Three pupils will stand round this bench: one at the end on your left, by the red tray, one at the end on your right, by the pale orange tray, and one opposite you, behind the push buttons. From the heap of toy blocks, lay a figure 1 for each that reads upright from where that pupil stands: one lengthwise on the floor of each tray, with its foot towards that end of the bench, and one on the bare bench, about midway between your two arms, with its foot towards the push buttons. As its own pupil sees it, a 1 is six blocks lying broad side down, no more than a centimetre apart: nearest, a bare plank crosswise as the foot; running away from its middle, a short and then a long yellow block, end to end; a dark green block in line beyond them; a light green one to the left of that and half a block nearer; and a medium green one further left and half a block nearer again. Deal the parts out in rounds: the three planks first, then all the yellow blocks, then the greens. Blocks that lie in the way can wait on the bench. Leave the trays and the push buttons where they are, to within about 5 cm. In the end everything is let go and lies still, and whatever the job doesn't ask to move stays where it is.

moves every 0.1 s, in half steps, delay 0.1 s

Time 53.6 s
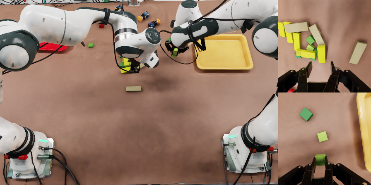C565 R553745423499600498598501481027e605605346 L487733396471594519514524404053e405618344

R532502481504488496490 L526494507510500502500
R526504483504492496490 L524494507508500502500
R520506484506492498490 L524494507508500500500
R520510484506492498490 L524494507508500500500
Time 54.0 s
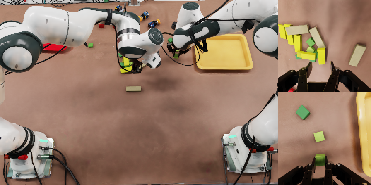C565 R555746422499600498599501483027e606605347 L489733396471594519514524404053e407620344

R520512484504492498490 L522494506508500500500
R520510486504494498490 L518494506508500500500
R518506488504494498490 L516494506508500500500
R516504490504494498490 L514492506508500500500
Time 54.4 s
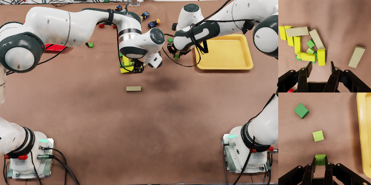C565 R556748421499600498599501484027e606605347 L491733396471594519515524404053e408620344

R514504490504494498490 L512492506508500500500
R514504490504494498490 L512492506508500500500
R514504490504494498490 L510494502506500500500
R512502490 L506496500
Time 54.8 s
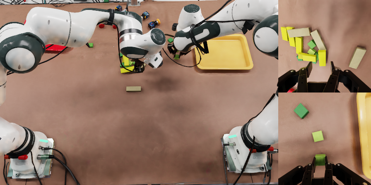C565 R557748421499600499599501485027e606605347 L492732396471593522515527405053e408621344

R510498492
R506494494
R504490496
R502488498
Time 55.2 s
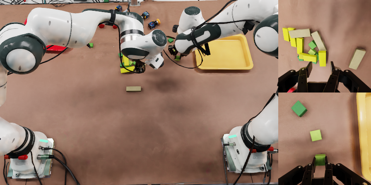C565 R558749420500600500599500487027e606605347 L492732396471593523515528405053e409621344

R502488498
R502492498
R502496496
hold
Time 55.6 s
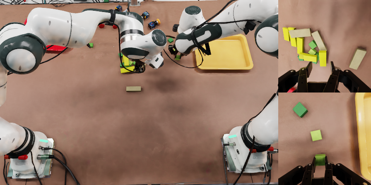C565 R558748420499600500599501487027e607604346 L492732397471593523515528405053e409621344

hold
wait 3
R498504502494500500490 L500512504502500498500
R498510502490500500490 L498522510
R498514504488500500490 L490542516
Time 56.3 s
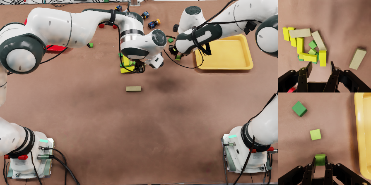C565 R558748419500600499599500487027e607604346 L492733397470593523515528405053e409621344

R494518508488502502490 L486556518502500496500
R490520510490502504490 L484558516
R486526510492502504490 L482554512
R484528510494502504490 L482544508
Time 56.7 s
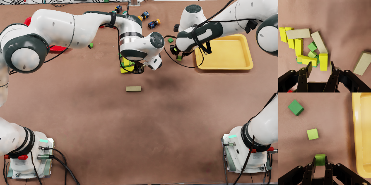C565 R560748419501600497599499487027e608604346 L490740400471593523515528405053e409624346

R482528508494502504490 L486534506
R482524510494502504490 L488522502
R482522510494502504490 L490518500
R482520512496502504490 L490516500
